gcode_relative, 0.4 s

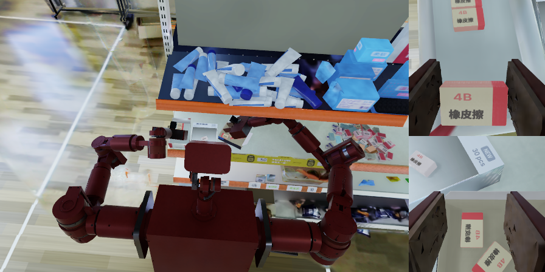R 522 -89 85, 29 62 -73, 90 -43 -1, 31. L 466 160 83, 56 -10 -82, -10 -99 6, 33. Camera -167 -1 1029, 55 2 -83, 7 -100 2

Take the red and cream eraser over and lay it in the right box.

T1 G91 G1 X-0.8 Y-0.2 Z0.5 A0.0 B-0.2 C0.0 S28.5
T2 G91 G1 X0.1 Y0.0 Z0.7 A-0.1 B-0.1 C0.0 S22.3
